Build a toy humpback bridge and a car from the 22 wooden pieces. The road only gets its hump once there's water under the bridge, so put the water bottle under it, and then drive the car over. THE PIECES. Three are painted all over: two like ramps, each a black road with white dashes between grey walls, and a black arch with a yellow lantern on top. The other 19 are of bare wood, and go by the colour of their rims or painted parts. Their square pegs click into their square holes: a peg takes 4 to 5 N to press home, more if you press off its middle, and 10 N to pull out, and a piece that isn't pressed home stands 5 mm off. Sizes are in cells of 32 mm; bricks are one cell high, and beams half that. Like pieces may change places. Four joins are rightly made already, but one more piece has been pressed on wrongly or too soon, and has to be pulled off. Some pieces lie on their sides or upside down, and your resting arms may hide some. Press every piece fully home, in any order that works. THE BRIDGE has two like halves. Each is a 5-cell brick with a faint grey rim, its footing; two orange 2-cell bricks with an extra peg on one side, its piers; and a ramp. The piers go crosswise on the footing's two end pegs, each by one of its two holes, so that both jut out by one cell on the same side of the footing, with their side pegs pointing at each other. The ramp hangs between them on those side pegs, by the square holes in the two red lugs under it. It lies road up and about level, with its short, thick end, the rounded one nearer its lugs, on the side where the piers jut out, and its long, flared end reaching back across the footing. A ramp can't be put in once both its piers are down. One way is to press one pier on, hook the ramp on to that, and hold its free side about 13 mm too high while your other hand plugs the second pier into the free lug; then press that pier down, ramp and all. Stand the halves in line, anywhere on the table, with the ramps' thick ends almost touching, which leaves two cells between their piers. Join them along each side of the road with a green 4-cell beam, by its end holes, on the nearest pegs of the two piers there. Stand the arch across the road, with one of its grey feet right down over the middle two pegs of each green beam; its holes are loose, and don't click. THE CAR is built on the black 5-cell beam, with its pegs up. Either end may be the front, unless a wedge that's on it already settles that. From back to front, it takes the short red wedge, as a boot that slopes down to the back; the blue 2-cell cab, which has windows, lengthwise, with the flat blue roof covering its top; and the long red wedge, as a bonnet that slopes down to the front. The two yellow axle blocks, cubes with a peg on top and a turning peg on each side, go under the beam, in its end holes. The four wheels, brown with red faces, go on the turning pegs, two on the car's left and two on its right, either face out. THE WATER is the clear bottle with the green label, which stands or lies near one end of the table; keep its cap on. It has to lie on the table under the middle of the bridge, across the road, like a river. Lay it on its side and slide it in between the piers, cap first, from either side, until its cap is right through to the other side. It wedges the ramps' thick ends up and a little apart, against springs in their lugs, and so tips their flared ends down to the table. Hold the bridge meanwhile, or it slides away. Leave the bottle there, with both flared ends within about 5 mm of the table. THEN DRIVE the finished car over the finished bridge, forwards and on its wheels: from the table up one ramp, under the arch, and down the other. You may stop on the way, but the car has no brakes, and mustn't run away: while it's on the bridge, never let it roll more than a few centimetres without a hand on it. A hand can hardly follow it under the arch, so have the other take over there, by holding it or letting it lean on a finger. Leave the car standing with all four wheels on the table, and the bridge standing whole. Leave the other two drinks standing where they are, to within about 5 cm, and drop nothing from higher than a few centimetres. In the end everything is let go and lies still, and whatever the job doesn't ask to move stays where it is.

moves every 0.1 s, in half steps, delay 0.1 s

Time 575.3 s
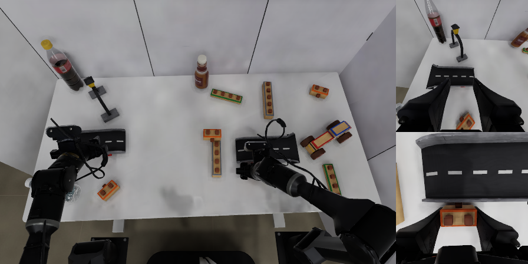C565 R554711313507596527600494497063 L421669325491568573599502510047

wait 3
R500502500
R499502503
R497502503
R498500505
R498500505
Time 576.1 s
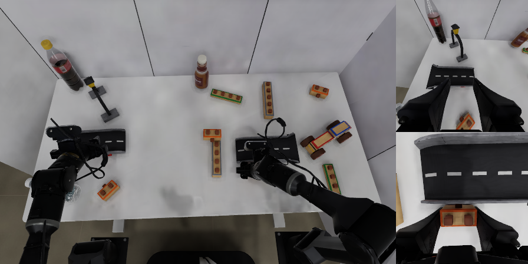C565 R554711313507596527600493497063 L421669325491568573599502510047

R500500504
R500500504
R500500504
R498500505
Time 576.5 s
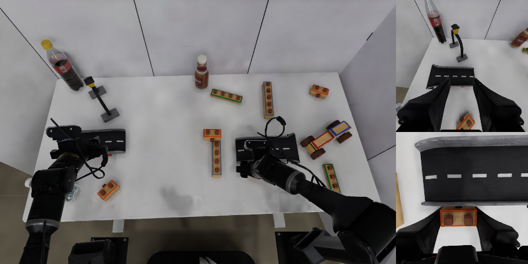C565 R554711314507596527600493497063 L421669325491568573599502510047

R499500507
R499500507
R499500507
R498500505
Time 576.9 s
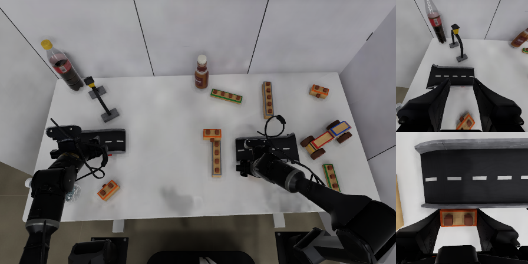C565 R554711315507596527600493497063 L421669325491568573599502510047

R498500505
R500500504
hold
hold
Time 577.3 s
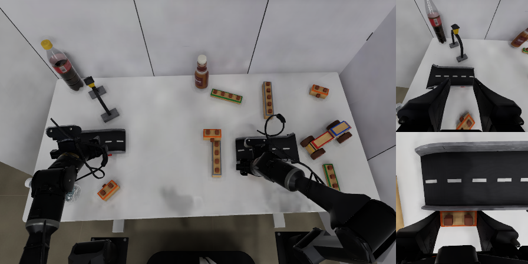C565 R554711316507596527600493497063 L421669325491568573599502510047

hold
hold
L525506509503508497500
L551510518503516492500
L573516524506522489500
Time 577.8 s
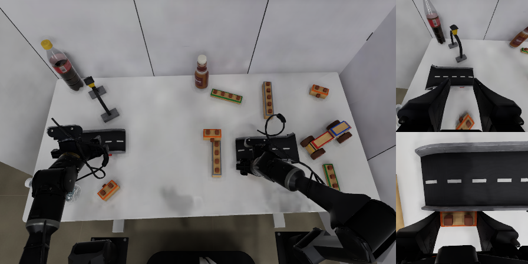C565 R554711316507596527600493497063 L423668326493567574600502508047

L583526523505524487500
L581528519504524488500
L581528514502524488500
L584528511501524487500
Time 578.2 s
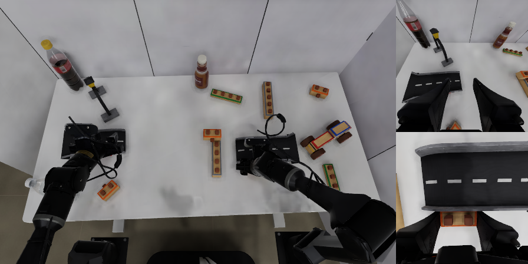C565 R554711316507596527600494497063 L436670330508564577600495494047

L588530509503522486500
L590532502503522486500
L588530499501522487500
L587530497501520487500
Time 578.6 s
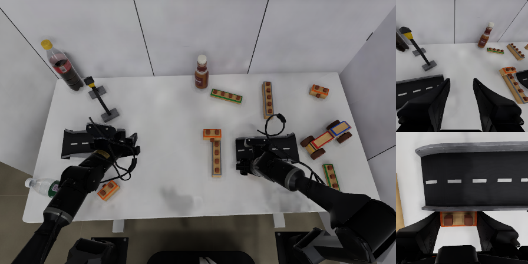C565 R554711316507596527600494497063 L451672331523560577597489480047

L582538484494520490500
L575548472488520492500
L569556463483518494500
L566560456481518497500
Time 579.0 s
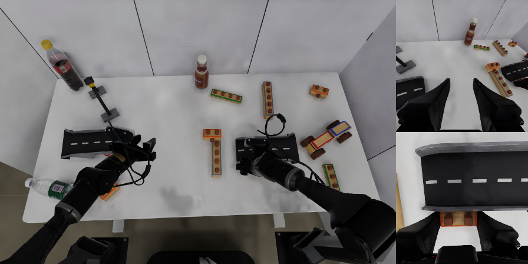C565 R554711316507596527600494497063 L464677328536560572593482469047

L563560453480520498500
L559558450480520499500
L542528481497510497500
L525498509512500493500
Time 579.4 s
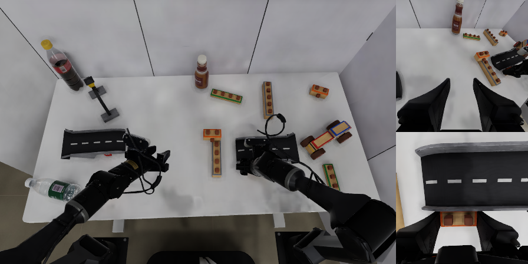C565 R554711316507596527600494497063 L475683321545564562589477460047

L506470536526490489500
L496454549534484488500
R499474498502500504490 L493452546535484490500
R501446497503498507490 L491452542533484491500
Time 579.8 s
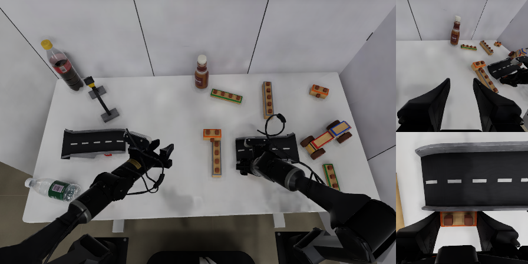C565 R554711316507596527600494497063 L477677327546551573589477460047

R497430497506498509490 L513494510514494497500
R495428493505498507490 L533532480496506500500
R493438494504498505490 L544558460487514505500
R482444492504498505490 L547568451481514506500
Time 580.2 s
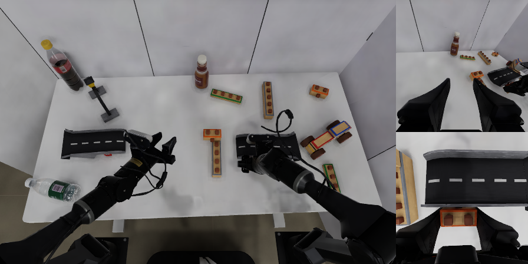C565 R553702316502596528600498497063 L480673328547542578588477459047

R469448489503496503490 L547568446481516506500
R464454486 L542564448481514508500
R457460485503496503490 L543558446490514506500
R453466485 L546554443495512504500
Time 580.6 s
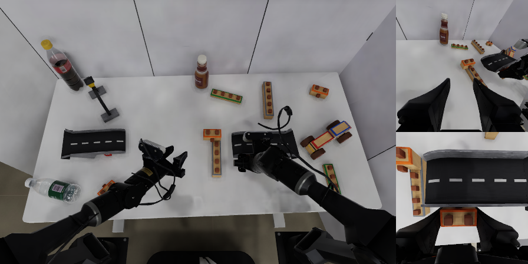C565 R548696315500596529600500500063 L489682320553549569584475453047

R451472485 L545550445499510503500
R449476486502498499490 L540550440502508506500
R448480484501496497490 L533552437503508507500
R451482485503496497490 L526552437505506511500
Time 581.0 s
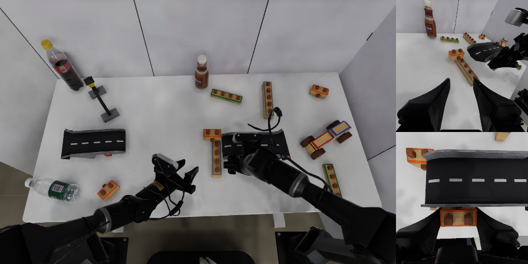C565 R538692312498596529600502501063 L498688310558549565581476446047

R449482486503496497490 L515554436509506516500
R447482487503496497490 L508554430515508520500
R452484487 L498550438515506520500
R446488485504496498490 L489544446516506519500
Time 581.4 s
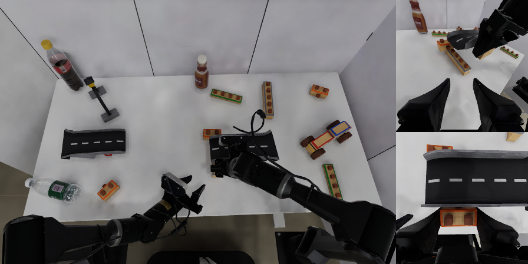C565 R528690309497596529600502504063 L502695298559549564579484440047

R442492485504496498490 L483538453519504520500
R457494490504496498490 L481528469515502516500
R469508493506496498490 L481522480512502514500
R480518498 L481518486509500511500
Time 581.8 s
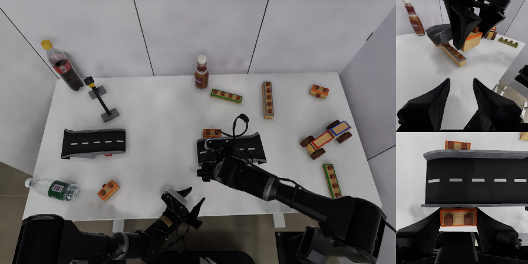C565 R519690307496596529600502507063 L502698291558547567577495437047

R480524499 L482518488509502511500
R482522499 L484518492507500512500
R491522499 L483516496505500511500
R500520500 L487514499504500509500
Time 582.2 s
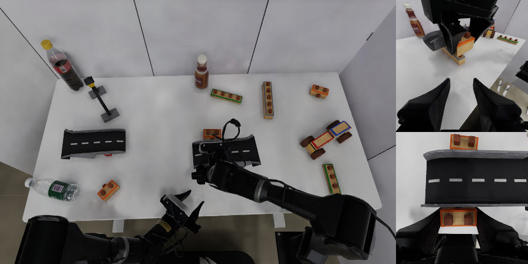C565 R516694306496595530600502507063 L501699288557546568577499436047

R505520502 L487514501503500507500
R505518502 L488514503502500506500
R505518502 L487514501500500506500
R506518504 L489512500500500506500
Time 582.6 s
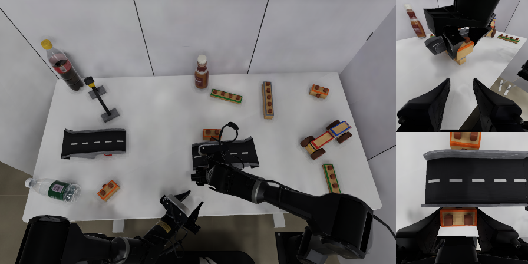C565 R515697306496595530600502507063 L501699288557546568577501436047

R506512504 L490512502
R506506504 L490512502
R506502504 L489512500
R505502502 L490512502
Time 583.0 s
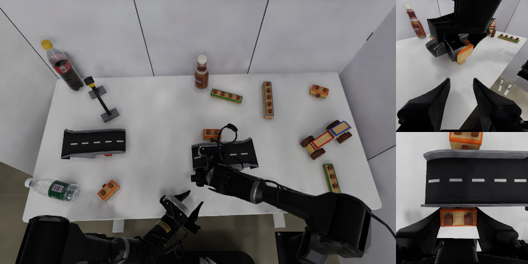C565 R515699306496595530600502507063 L501699288557546568577501436047

R505500502 L490512502
L490512502
L489512500
L489512500
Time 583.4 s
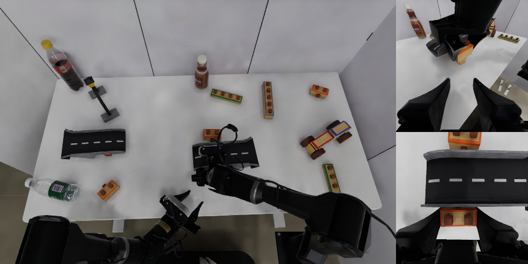C565 R516699306497595531600501507063 L501699288557546568577501436047

L492510501
L492510501
L492510501
L492510501
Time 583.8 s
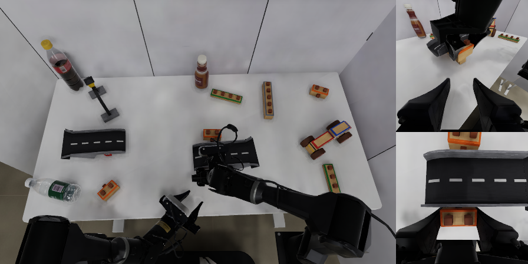C565 R516699306497595531600501507063 L500699288557546568577501436047

L492510501
L492510501
L494508500
L497506499
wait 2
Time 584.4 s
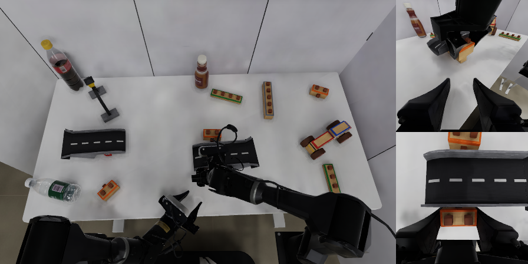C565 R516699306497595531600500507063 L500700288556547568576502436047

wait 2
R497504503497512499490
R494508507497522497490
R494508507497520497490
R497506508497512497490
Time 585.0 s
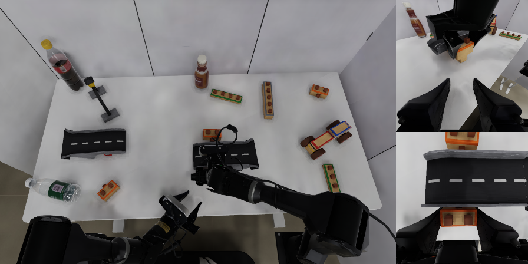C565 R516699307499595531600501501063 L500701288556547568576503436047

R499502507498506496490
R497500510
R498502512
R499502513
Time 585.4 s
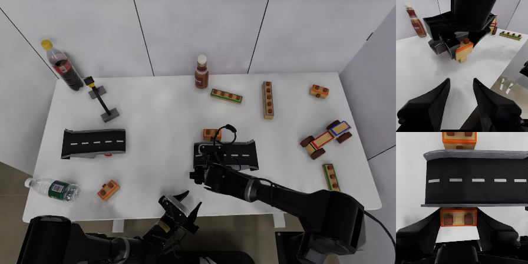C565 R515700307500595531600500498063 L499701288556547568577503436047

R500502515
R500500515
R500500515
R500502511
